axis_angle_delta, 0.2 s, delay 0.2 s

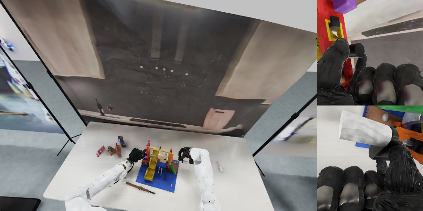R 483 -188 154, -29 72 -62, -78 20 59, 17, tips -1 -126 182, -7 -161 180, -4 -125 121, 9 -127 111, 20 -126 101. L 521 90 132, 26 -77 -58, 82 -14 55, 27, tips 2 121 186, -3 166 184, 1 125 124, 13 124 111, 23 124 101. Camera -57 -39 1274, 71 3 -71, 5 -100 1

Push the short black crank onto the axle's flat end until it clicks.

right position: 0.0 0.0 0.0; gripper: 0.0; thumb: 0.0 0.0 0.0; index: 0.0 0.0 0.0; little: 0.0 0.0 0.0
left position: 0.0 0.0 -0.1; rotation: 0.41 0.81 -0.41 0.6; gripper: 0.0; thumb: 0.4 0.4 -0.2; index: 0.2 -0.4 -0.2; middle: 0.0 0.0 0.0; little: 0.0 0.0 0.0
